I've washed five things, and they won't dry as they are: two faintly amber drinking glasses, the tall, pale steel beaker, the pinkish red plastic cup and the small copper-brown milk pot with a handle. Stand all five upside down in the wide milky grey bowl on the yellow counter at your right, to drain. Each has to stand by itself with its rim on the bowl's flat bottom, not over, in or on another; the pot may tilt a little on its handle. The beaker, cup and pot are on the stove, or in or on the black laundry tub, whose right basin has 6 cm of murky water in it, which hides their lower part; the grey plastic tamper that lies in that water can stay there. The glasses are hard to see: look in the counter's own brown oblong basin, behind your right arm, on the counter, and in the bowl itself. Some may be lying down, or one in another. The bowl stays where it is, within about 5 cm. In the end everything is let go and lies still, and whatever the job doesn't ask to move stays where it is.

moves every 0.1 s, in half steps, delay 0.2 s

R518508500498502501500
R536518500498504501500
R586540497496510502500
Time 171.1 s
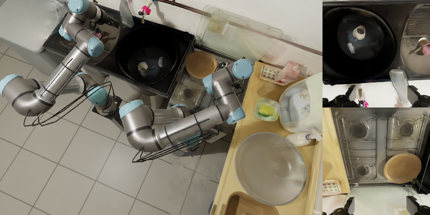C573 R592737373520587544408501540088 L426736446522588542409502542087

R629562497493516504500
R668582495492520506500
R695594495490522507500
R712602493490524507500
R718608492490526507500
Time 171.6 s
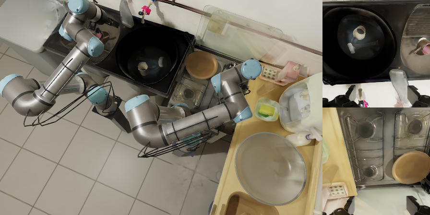C573 R609745373522589540411501546088 L426736446522588542409502542087

R723608492490526507500
R725608493489526505500
R724610494489526505500
R719612494489526505500
R692622503491522505500
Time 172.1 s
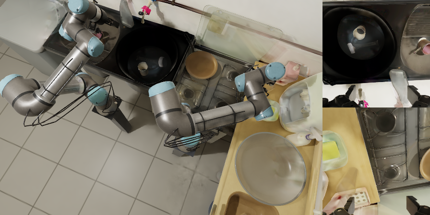C573 R642761372523592533418500557088 L426736446522588542409502542087

R665630511494518505500
R622630519496512504500
R588626523496508502500
R556602523
R535580520
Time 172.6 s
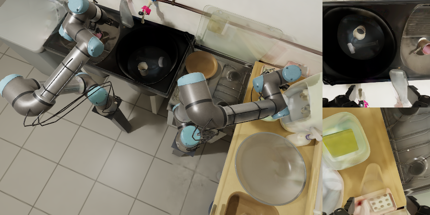C573 R666777373523593527424500565088 L426736446522588542409502542087

R518556513
R509534509
R503520505
R502510504
R501506502
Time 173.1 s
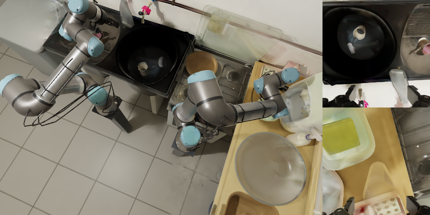C573 R671789375524594526425501566088 L426736446522588542409502542087

hold
hold
hold
hold
hold
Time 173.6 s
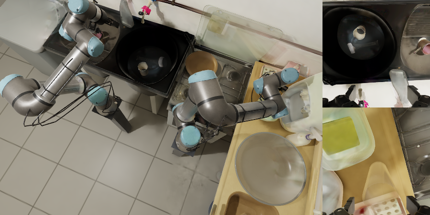C573 R672789375524594526425501566088 L426736446522588542409502542087

R498506501
R499514503501498502500
R501526506
R505538509
R508546512
R509550513
R512550514
R512550514
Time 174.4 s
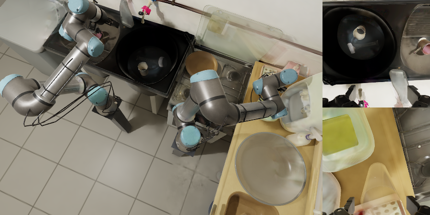C573 R672794376523594526424500565088 L426736446522588542409502542087

R511542512
R507534510
R505524506498500501460
R504514504498500501460
R502508504498500501460
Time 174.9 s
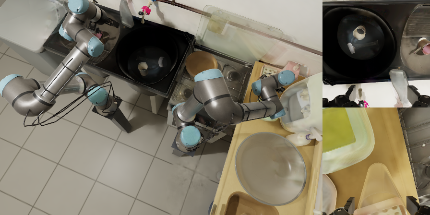C573 R674801378523594526424500565088 L426736446522588542409502542087

R503504501
R503500501500500500460
R503500501500500500460
R500500500500500500460
R500500500500500500460
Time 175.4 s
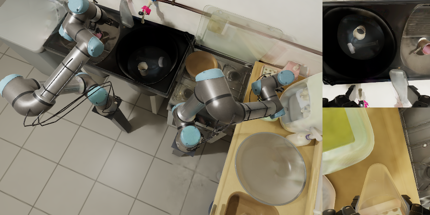C573 R674802379522594526424500565072 L426736446522588542409502542087

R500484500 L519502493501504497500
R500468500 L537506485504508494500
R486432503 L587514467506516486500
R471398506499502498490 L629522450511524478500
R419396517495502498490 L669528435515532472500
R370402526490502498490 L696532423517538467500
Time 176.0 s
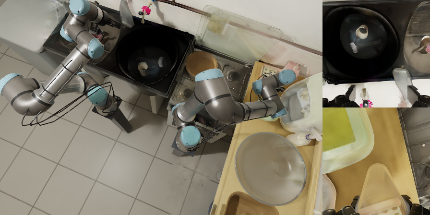C573 R673798379522594525424500565072 L433737444526586543411504546087

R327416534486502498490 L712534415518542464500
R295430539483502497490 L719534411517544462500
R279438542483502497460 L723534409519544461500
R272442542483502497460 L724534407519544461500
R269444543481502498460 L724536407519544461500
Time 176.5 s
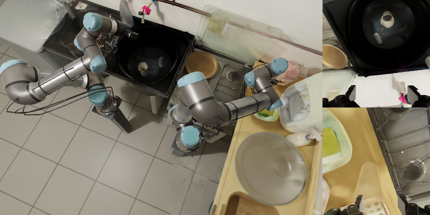C573 R654785383523595520425504566061 L460741434547577543423513562087

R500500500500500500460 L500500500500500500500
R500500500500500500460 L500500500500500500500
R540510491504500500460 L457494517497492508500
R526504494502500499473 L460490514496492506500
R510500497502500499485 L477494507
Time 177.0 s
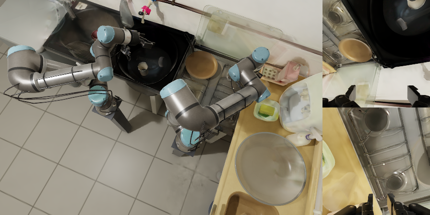C573 R636781387523596515425508566016 L480745426561568540433517573087

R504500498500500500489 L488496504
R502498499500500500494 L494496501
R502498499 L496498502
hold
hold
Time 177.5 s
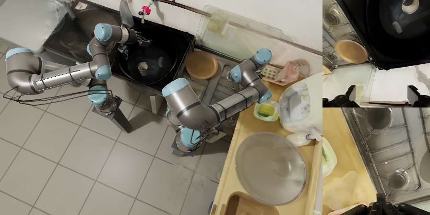C573 R637781387523596515425508566001 L477744427559570540432517571087

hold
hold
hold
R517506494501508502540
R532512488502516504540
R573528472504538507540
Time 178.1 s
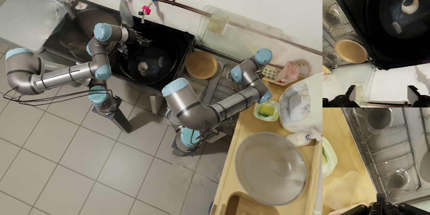C573 R637781386523596515425508566001 L477744427559570540432517571087

R609542458504558512540
R628546451504566512540
R633550448504570512540
R610542455503558510540
R587534465502546508540
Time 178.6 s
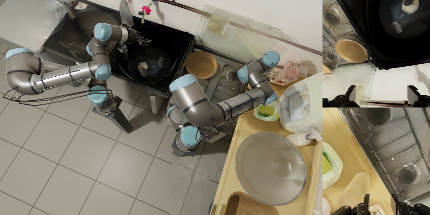C573 R650786381522597511443503582041 L477744427559570541432517571087

R558522477503530505540
R536514486502518504531
R519508493501510502516
R507504496501504502508
R504502498500502500505
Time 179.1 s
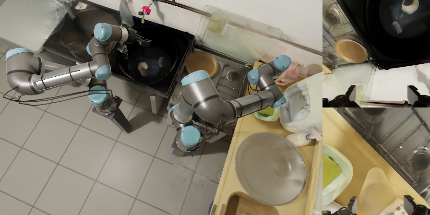C573 R661790377520598508460500591083 L477744427559570540432517571087

hold
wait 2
R502508499
R503516501
R504528500
R505542502
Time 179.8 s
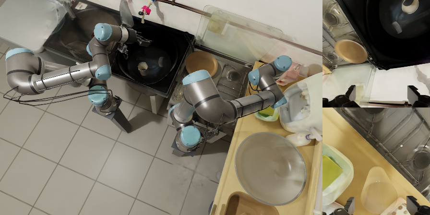C573 R662790377520598508461500592088 L477744427559570540432517571087

R507548501
R508554503
R508554503
R509554504
R506546504
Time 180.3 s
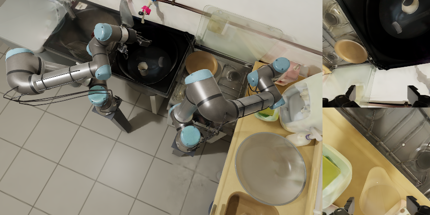C573 R663796377520598508461500592088 L477744427559570540432517571087

R505538502
R503526501499500503460
R500516500499500503460
R500510500499500503460
R500506500
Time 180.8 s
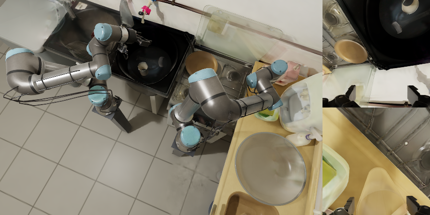C573 R664802378520598508461500592088 L477744427559570540432517571087

R500504500500500500460
R500502500500500500460
R498502501500500500460
R498502501500500500460
R498486501
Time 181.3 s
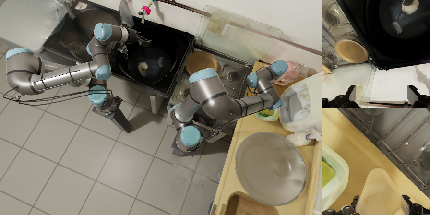C573 R664803378520598508461500592072 L477744427559570540432517571087

R497472499
R497456499
R500442500
R500450500
R500462500
R500476500
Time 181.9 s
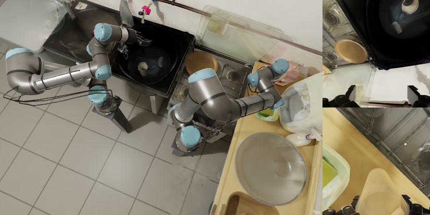C573 R664798378519598508461500592072 L477744427559570540432517571087

R500484500
R501490502
R501492502
R501494502
R500496500
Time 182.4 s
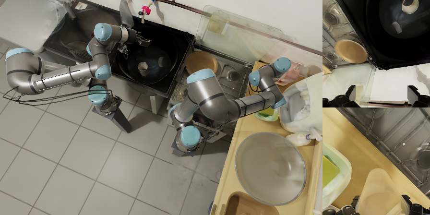C573 R664796378519598508461500592072 L477744427559570540432517571087

hold
hold
hold
hold
hold
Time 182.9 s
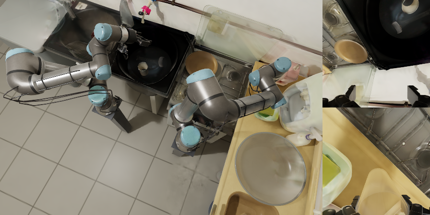C573 R664795378520598508461500592072 L477744427559570540432517571087

R500486500 L519502493501504497500
R500470500 L537506484501508493500
R487436509501500506490 L587514465503520485500
R473406518501498511490 L632524446504528478500
R424412550505496531490 L673530430506538472500
R379426579506494551490 L701534418506542468500
R339444602508494568490 L715538411507546465500
R313458617509492579490 L721538406508548462500
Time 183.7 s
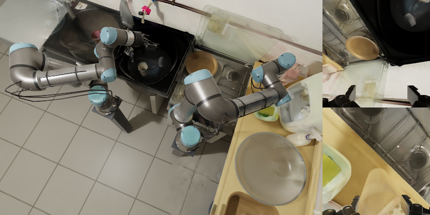C573 R659785381512599509460496591072 L494746421571562534443522579087

R299464616506492578490 L725540404508548462500
R291462610503490572490 L725540404508548462500
R290452591496490558490 L723540405508548462500
R292444572491488545490 L721538406508548462500
R293434542483488524490 L699534415508544467500
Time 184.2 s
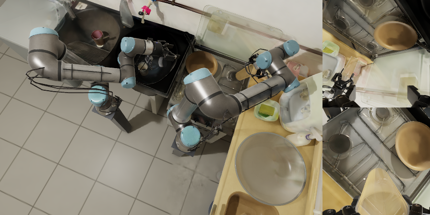C573 R630779398474596512460478589072 L528751407588546516469527591087

R294424519479486508490 L678532423507540470500
R299410492473484487490 L637526439506530477500
R301402471468482472490 L604522454504522482500
R322406458468482464490 L566516471504514489500
R341412453469484462490 L540510482501508493500
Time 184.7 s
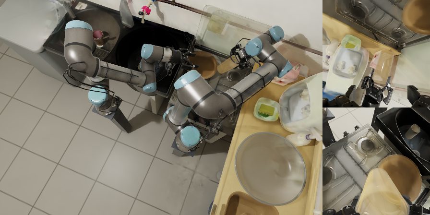C573 R600768403467594500455484588072 L555756396595531499493527596087

R378430459475486468490 L520506490
R409446466480490474490 L511502495
R442464478486494482490 L505502497
R466478486493496490490 L504502498
R481488494497498495490
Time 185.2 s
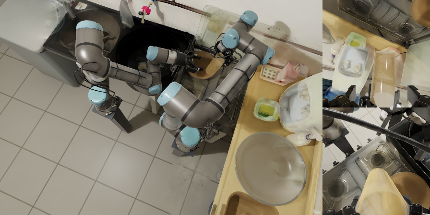C573 R580757397484598485448504585072 L560757394596528496497527596087

R491494496
R495496498
hold
hold
hold
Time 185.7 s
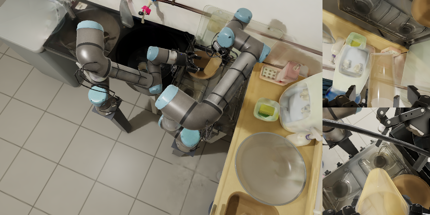C573 R577755396486598484447507585072 L560757394596528495497527596087

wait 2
L512502501
L525506501
L553514502501500502500
L578524503
L590528501
L596530499
L582526499
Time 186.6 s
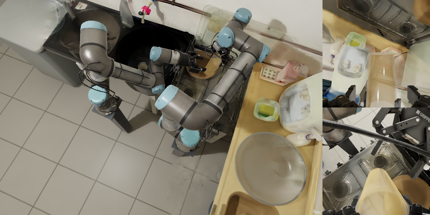C573 R577755396486598484447507585072 L567759394596528495497527596087

L568522497
L548516498
L533512499
L522508500501500502460
L513506500501500502460
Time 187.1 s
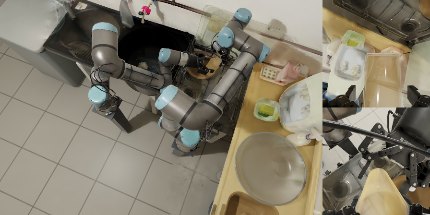C573 R577755396486598484447507585072 L577762394596528495497526596087

L507504501500500500460
L504502500
L503502501500500500460
L502500499500500500460
L502500499500500500460
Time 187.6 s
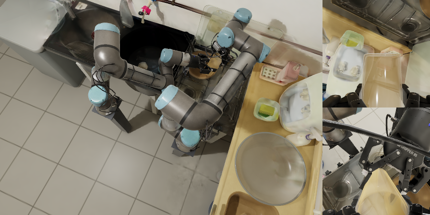C573 R577755396486598484447507585072 L579763394596529496497526596064

L502500499500500500460
R499500503500500500516
R499498503500500500516
R498498501500500500516
R498498501500500500516
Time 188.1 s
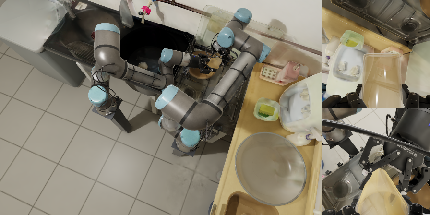C573 R578756396487598484447507585072 L579763394596529496497526596064

R500484504500500500516
R503470505
R508438507503502501500
R512412510505504502500
R513408491522512504500 L498498501487496500490
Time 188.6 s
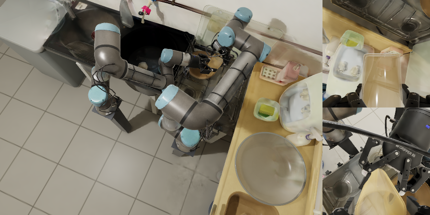C573 R578754396486598484447507585088 L579763394596529496497526596064

R514412475538520508500 L498498501474492502490
R510430450557528511500 L498498501441482503490
R509446433573536515500 L498498501410474503490
R507464429575536516500 L498498501381464504490
R505474430573534515500 L497498499361458505490
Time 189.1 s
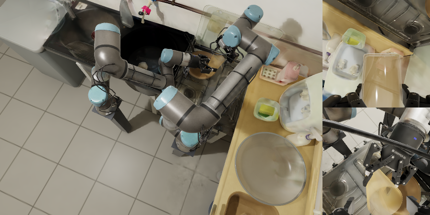C573 R580741393481598502456490589088 L579763394596529496492540591064

R504482446557528511500 L498498501351456506490
R503488458545522509500 L498500501344454507490
R503492474529514503500 L500500500342452506490
R501496484517508503500 L500500500340452507490
R500498491509504500500 L500502500338452508490
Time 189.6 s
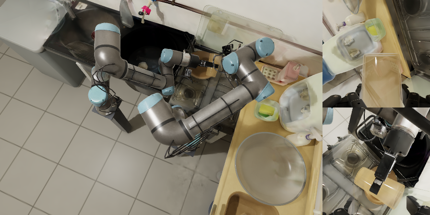C573 R580738384478591536471459586088 L579762394596529495475590536064

R500500496 L499502498338452508490
L499502498340454507490
L499502498343454508490
L499502498358458507490
L499502498373462506490
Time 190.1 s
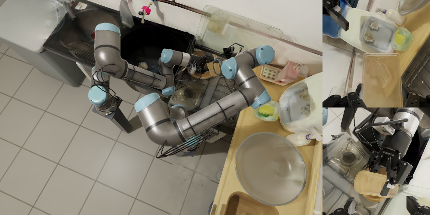C573 R580738383478589539473456585088 L579762393596528495473583451064

L499502498402470505490
L499502498426478504490
L500502500453486501490
L498500501473492500490
L498500501487496500490
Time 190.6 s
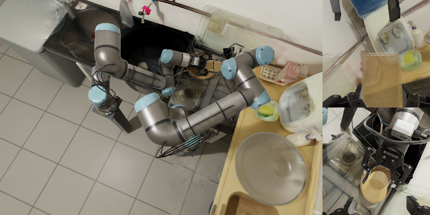C573 R580738383478589540473455585088 L579762393596529495483543411064

L498502501494498501490
hold
hold
hold
hold
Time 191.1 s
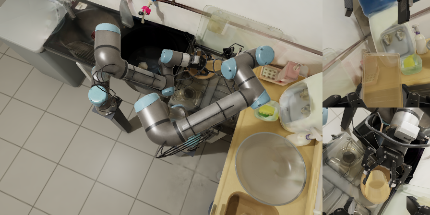C573 R580738383478589540473456585088 L579762393596528495484537408064

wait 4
R497512504
R495524507
R489552519501500502500
R484574526
R481584532
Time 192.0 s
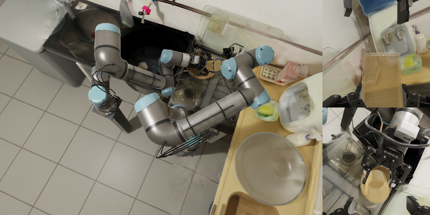C573 R580739384478589539473456585088 L579763393596529495484537408065

R478588536
R480576531
R482562527
R488546520
R491532513
